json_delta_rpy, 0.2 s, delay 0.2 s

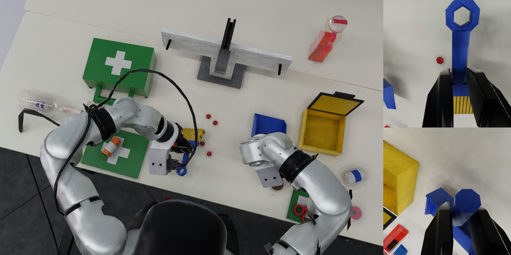R 307 -144 48, 34 -33 -88, -34 83 -44, 14. L 241 55 60, -9 -48 -87, -6 88 -48, 13. Camera 74 -2 940, 25 6 -97, 24 -97 0

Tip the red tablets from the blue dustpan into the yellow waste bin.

{"right": {"position": {"x": -0.5, "y": 0.6, "z": 0.8}, "rotation": {"roll": 1.5, "pitch": 0.0, "yaw": -4.2}, "grip": 0.00}, "left": {"position": {"x": 6.8, "y": -2.7, "z": 3.1}, "rotation": {"roll": -2.7, "pitch": 3.5, "yaw": 5.5}, "grip": 0.00}}
